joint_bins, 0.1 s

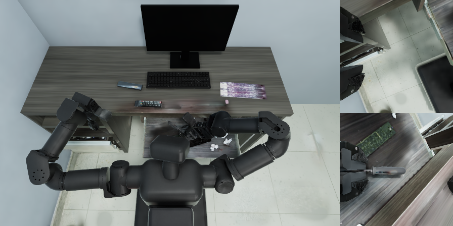R joints 30 -128 -32 -147 -119 20 -20, 326 -70 48, 34 47 -81, 81 -59 0, 5. L joints 134 82 158 -122 14 4 -104, 320 408 173, 0 0 -100, -91 42 0, 44. Camera -148 3 1159, 48 0 -88, 0 -100 0

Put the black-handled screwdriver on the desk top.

127 128 128 128 128 129 129 0 128 128 128 128 128 128 128 140
